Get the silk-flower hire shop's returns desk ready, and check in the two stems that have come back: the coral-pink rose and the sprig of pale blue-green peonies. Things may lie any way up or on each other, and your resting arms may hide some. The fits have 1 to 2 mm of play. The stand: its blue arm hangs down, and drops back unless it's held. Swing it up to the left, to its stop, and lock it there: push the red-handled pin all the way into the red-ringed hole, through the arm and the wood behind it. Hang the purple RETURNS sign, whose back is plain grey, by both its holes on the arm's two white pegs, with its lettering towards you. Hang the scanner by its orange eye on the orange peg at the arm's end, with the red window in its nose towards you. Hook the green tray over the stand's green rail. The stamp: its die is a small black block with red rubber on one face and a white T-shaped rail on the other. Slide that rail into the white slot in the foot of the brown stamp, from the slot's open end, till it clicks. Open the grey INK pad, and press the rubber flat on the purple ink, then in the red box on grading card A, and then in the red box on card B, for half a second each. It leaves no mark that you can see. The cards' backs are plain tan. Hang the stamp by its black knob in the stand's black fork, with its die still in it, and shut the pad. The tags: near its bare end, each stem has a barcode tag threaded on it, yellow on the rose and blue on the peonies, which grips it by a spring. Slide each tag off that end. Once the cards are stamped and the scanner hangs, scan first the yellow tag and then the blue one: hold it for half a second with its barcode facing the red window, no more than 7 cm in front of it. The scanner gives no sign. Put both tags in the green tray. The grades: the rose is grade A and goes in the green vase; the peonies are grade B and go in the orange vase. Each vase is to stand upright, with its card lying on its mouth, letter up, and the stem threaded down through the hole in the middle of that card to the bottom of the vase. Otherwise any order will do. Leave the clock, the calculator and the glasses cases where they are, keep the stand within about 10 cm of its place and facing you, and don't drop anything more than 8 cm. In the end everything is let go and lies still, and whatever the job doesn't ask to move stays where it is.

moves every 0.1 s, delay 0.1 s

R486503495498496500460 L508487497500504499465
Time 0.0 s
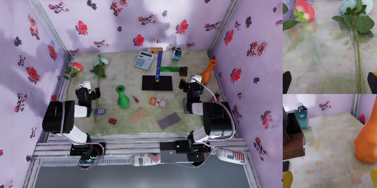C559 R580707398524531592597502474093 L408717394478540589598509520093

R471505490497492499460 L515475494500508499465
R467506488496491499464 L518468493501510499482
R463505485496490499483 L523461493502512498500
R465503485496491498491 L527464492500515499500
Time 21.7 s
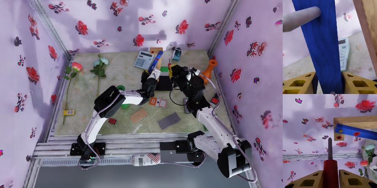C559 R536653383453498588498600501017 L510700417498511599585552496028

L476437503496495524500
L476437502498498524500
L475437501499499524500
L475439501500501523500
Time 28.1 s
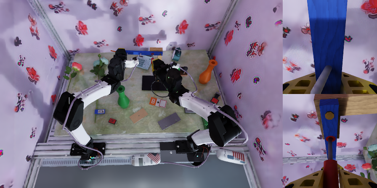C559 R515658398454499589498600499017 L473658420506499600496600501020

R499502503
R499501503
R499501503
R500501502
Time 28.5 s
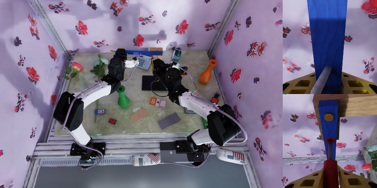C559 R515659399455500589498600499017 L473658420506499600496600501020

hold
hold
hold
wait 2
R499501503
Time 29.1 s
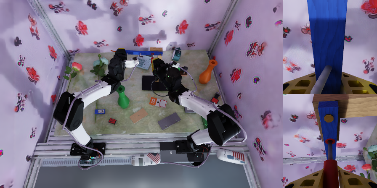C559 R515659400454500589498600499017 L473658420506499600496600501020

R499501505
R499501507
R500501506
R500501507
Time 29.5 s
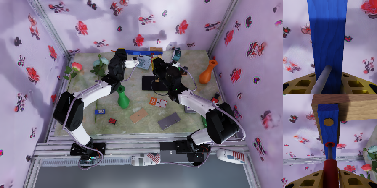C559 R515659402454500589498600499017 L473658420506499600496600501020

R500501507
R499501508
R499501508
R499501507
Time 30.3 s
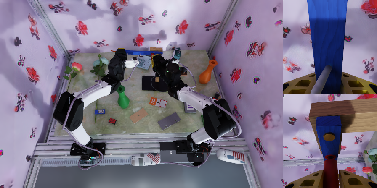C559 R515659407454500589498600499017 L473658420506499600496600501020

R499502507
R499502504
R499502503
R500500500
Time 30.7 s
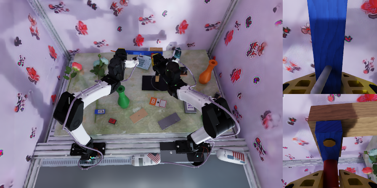C559 R515659408454500589498600499017 L473658420506499600496600501020

hold
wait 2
R500500500500500500522 L500500500500500500527
R500500500500500500522 L500500500500500500526
R500500500500500500516 L500501500500500501515
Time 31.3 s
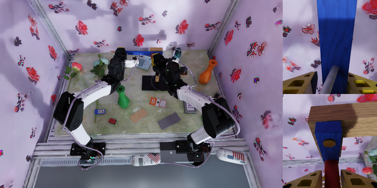C559 R515659408454500589498600499037 L473657420506497600499600503045

R498500499 L500503500
R498500499 L500504500498500503500
R498500499 L500504500498500503500
R498500499 L500504500498500503500
R498500499 L500504500498500503500
L500504500498500503500
L500504500498500503500
L500504500
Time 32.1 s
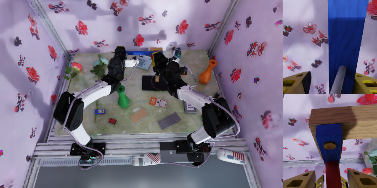C559 R515658408454500589498600499037 L473657420506497600498600503045

L500503500
hold
hold
hold
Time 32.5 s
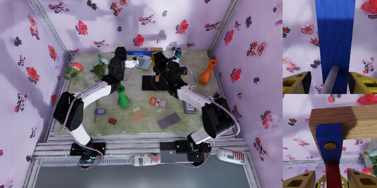C559 R515658408454500589498600499037 L473658420506499600496600501045

hold
L500498500
hold
L501498500
L500498500
L500498500
hold
hold
hold
L500498500
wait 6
R501500496 L500498494
R502500491 L500499489
R505501479 L498499476
R508501467 L498504465
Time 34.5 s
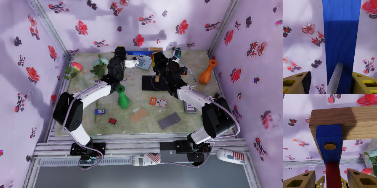C559 R516659408455500589498600499037 L473656418507498600497600502045

R515504459497502500526 L498508457496499499534
R520506459494504500526 L495508455494498498534
R530515467488508499514 L491512455486496496518
R536526474482511498500 L489519456479495495500
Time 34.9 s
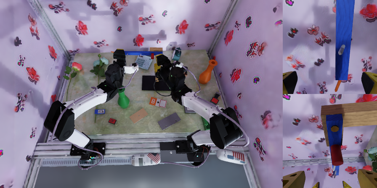C559 R521656397458501591496600497063 L474653403510500599499600500079

R541536479477513497500 L488526457473494494500
R544543481473514497500 L488532457470494495500
R534539486478511497500 L490528471476494497500
R534538485478512497500 L488526469476493497500
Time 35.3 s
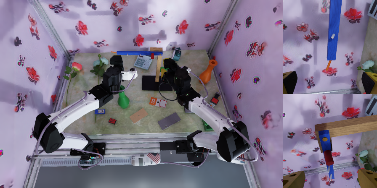C559 R532662392469518593496598479063 L473655390511520597507598479079

R536534484478512497500 L488526464474493496500
R531523486483510498500 L489521470479494497500
R535517484484511499500 L488521466478493496500
R536517482482512499500 L487526463476493496500
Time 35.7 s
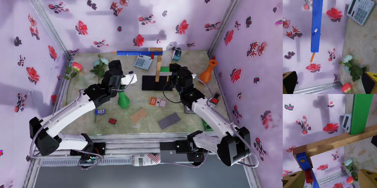C559 R540670390479536591495592462063 L471658382510538592513591461079

R531515484486510499500 L491524469480494498500
R532516483484511499500 L491529467478494498500
R534520481482512499500 L491535465476493497500
R530516483485510499500 L493531470480494498500
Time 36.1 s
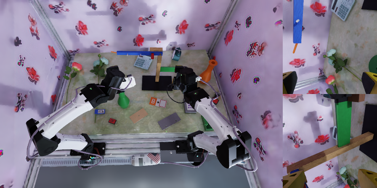C559 R550674387489550586491586449063 L470663373508554584519582446079

R532518481484511499500 L494534468479493498500
R534523479481511499500 L494537465477492498500
R530519481484510499500 L495532470480493498500
R530521481482510499500 L495535468478493499500
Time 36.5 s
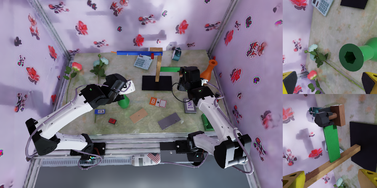C559 R560677385500560580484579440063 L469670364508567573525570433079

R530526480479510499500 L495539466476492499500
R526524482481508499500 L496534470479494500500
R527526479480509500500 L496537467477493500500
R527527477479509500500 L495541464475493500500
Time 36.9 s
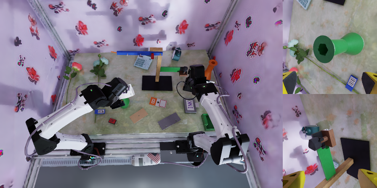C559 R569682382509571570479570432063 L469676356510578561532556424079

R523523479481508501500 L495539468478494502500
R524525478480508501500 L494544465476494503500
R527526476478509502500 L493548462474493503500
R522523478481508502500 L493543466477494504500
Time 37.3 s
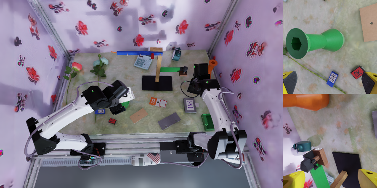C559 R579686379517581557470559425063 L470683348512587547539539417079

R522524476480508502500 L499546471477493505500
R523524474479508502500 L505549475477492505500
R522521477481507501500 L505548480479493506500
R520521476481507501500 L510549486480493507500
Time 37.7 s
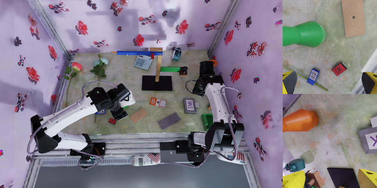C559 R588691377523588542461548421063 L471694343510595531544524413079

R518520475481506501500 L517546493483492506500
R522520475480507501500 L523549498484491505500
R517516477483505501500 L518539499488493504500
R517517475482505500500 L519536500489493503500
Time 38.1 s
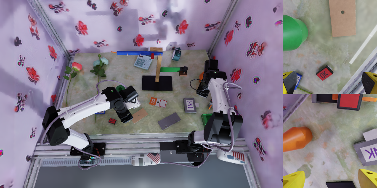C559 R595695375524592530453538420063 L477706342504598517548513413079

R518516474481506500500 L520534501489492503500
R521517473480506499500 L521537502489492504500
R517516474481505499500 L518531502490493503500
R515514473482504500500 L512524500492495503500
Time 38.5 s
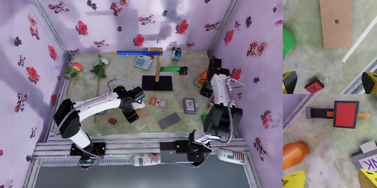C559 R601699373526595518447530420063 L483715344502600509553507415079

R514512474482504500500 L508519499493495503500
R514512474483504500500 L506518498494496503500
R511512474483503500500 L503518498494496504500
R507511474484502500500 L501517497494497504500
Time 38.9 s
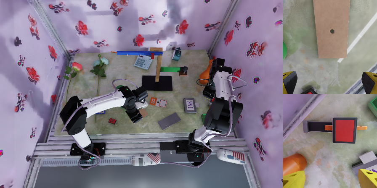C559 R606701372527596510443524422063 L486717344504600507555504417079

R505508476486501501500 L500515497495497505500
R505508476486502501500 L499514497495498505500
R505508476486502501500 L498513497496498505500
R506508476485502501500 L496512496496498505500
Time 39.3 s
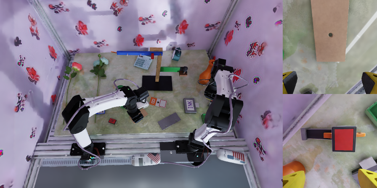C559 R609702371528596505441521422063 L488718345504600506556503417079

R504508476486501501500 L495512496496498505500
R501506476487501501500 L495512496496498505500
R498505477488500501500 L495512496496499505500
R497504478489500502500 L496510496496499504500
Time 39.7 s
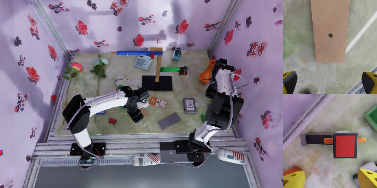C559 R610703370529596501440519423063 L487719345502600505557502418079

R497505478489500502500 L497506497498499503500
R497505479490500502500 L498502498
R497505480490500502500 L498501498
R497504484492499502500 L497501499
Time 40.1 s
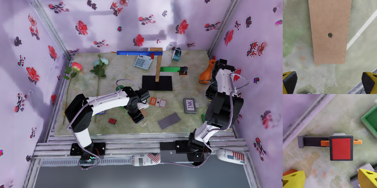C559 R610704368528596498439516422063 L487721344501600503557502418079

R497503488494499501500 L497501499
R498502492496499501500 L498501499
R499502496 L498501499
R499502498 L498501499
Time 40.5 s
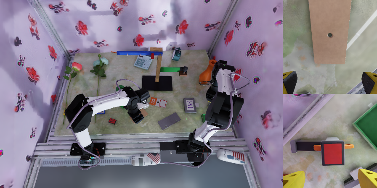C559 R610704365527596493440511421063 L487721344501600503557502418079

R499502499 L498500499
L498500499
L498500499
L498500499
L498500499
L498500499
L498500499
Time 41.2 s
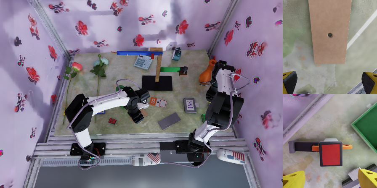C559 R610704365527596492440511421063 L487721344501600503557502418079

hold
hold
hold
hold
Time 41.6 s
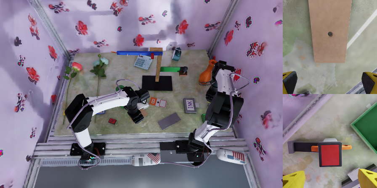C559 R610705364527596492440510421063 L487721344500600503557502418079

R501503501 L500503500
R502506501 L499506500
R504513501 L499515499
R507518503 L498523499
R509521505 L499528500
R509519507503500499500 L503526502
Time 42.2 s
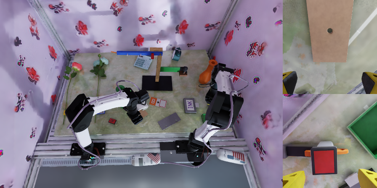C559 R610710362526596489439507421063 L485725342497600501557502418079

R509515509504500499500 L507521505502500497500
R508510510505500499500 L508515506502500496500
R507508509504500499500 L507514505502500496500
R506508508504500499500 L505513504502500497500
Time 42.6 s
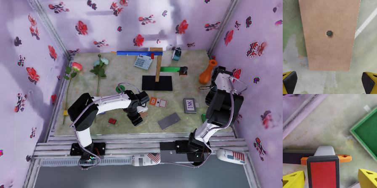C559 R612714362526596489439508421063 L485730343498600501557502418079

R505509507503500499500 L504514503
R505509506503500499500 L504514504
R505507507503500499500 L504512503
R505505507503500499500 L504511503501500497500
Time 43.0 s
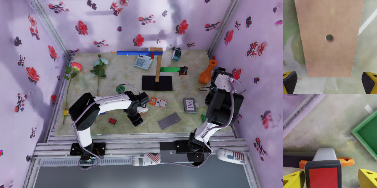C559 R612717362526596489439508421063 L485732343498600501557502418079

R505504507503500499500 L503510503501500497500
R504503506503500499500 L503509503
R504502505503500499500 L503508503
R504501506 L503507503
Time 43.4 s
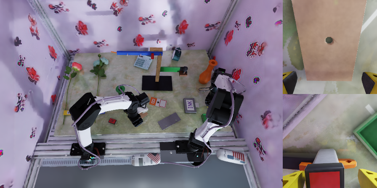C559 R613718363526596490439508421063 L486733343498600501557502418079

R504501506 L503506502
R503500506 L503506502
R503500505 L502506502
R502500504 L502505502
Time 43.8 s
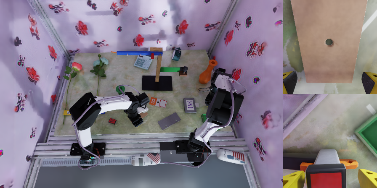C559 R613718363527596491439509421063 L486734343499600502557502418079

R501500503 L502503501
R500500502 L503501501
hold
hold
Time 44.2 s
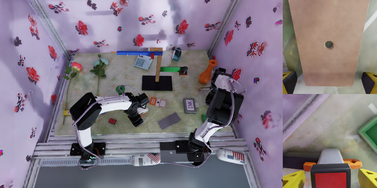C559 R614718364527596492439511421063 L486734343499600502557502418079

hold
hold
R500500500500500501462 L500500499500501500466
R500500500500500501462 L500500500500501500466
R500500500500500500480 L499500500500501501483
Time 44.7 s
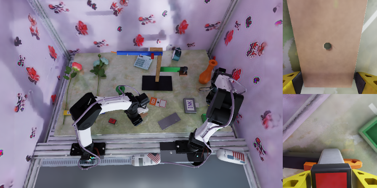C559 R614718364527596492439511421038 L487734343500600502557501418057

R499500500500500500488 L499500500500500501489
R499500500500500501488 L499500500501500501489
R500500500500500500488 L499500501501500501489
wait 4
R499497500 L499496500
R500493500 L499491500
R498481500500498500490 L495478499501499499490
R496470500501497499490 L490464497502497499490
R491459501502492496490 L475451492505493496490
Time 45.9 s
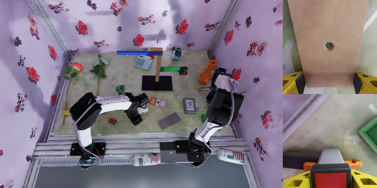C559 R613717363527596491440509421038 L486734343500600501557501418057

R486451502504487493490 L463440488509489492490
R483450501506484491490 L454445486511486492490
R485452501506483489490 L451458485510485494490
R489457500506484488490 L454469486509485496490
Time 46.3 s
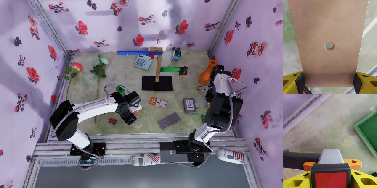C559 R608708364530595498451514414038 L476717340510599512564503424057

R494467499504488490490 L465480490506488498490
R493469498504489490490 L466478491506488496490
R492469497504488489490 L464476491507487495490
R489466497505486488490 L457473488509485494490
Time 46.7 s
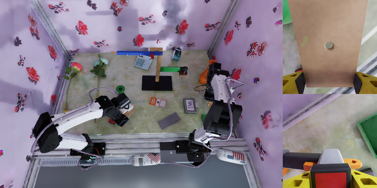C559 R604702365536593505464519409038 L466712336513597519572504430057

R493470496505489490490 L466477490508488496490
R494472495504489490490 L465478489507488496490
R493473495504488489490 L462480489506487496490
R489470496504486488490 L456477487508486495490
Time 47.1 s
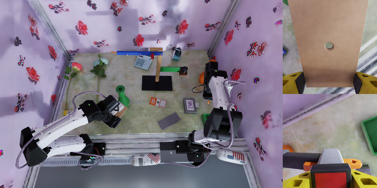C559 R600696365540591513477523406038 L457705334517594528579504438057

R492473496505489490490 L464480489507488496490
R494472496505489490490 L464482488506488497490
R493471496505489489490 L462482487506488496490
R490468497506486488490 L457478486508486495490
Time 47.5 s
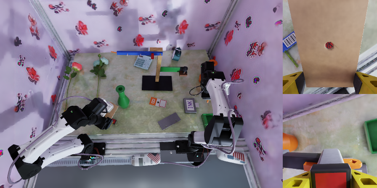C559 R596692365543588520491526404038 L446699331518592536585504447057

R493471497506490490490 L465480488508489495490
R493468498507489489490 L465480490507489496490
R491466498508487488490 L463478494507488496490
R490465499509486488490 L467475495508490495490
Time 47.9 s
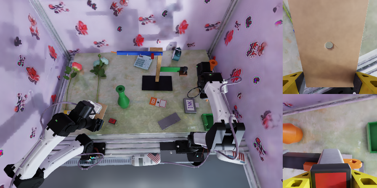C559 R591687365545585527506527404038 L433695329513589545594504466057

R486460500511484488490 L472478500507492495490
R483459501511482486490 L479485507505495496490
R476460502511479485490 L480491517503494497490
R473460504512479485490 L483493526502494498490
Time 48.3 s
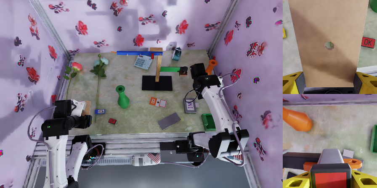C559 R583682365545580540529529409038 L418693330502589546600502492057

R484465503511486489490 L492491523504499499490
R484465503512487489490 L486488530507493500490
R481463504513486489490 L479487535508486502490
R484464504514488491490 L481486531508487502490
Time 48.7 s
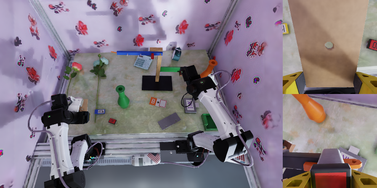C559 R574678365543575550549527417038 L415696335502592540600499497057

R482462505515487491490 L476486533508484503490
R479459506516486491490 L472485535508480504490
R470456507517481490490 L472484533508481504490
R467454509518480491490 L476484530508483504490
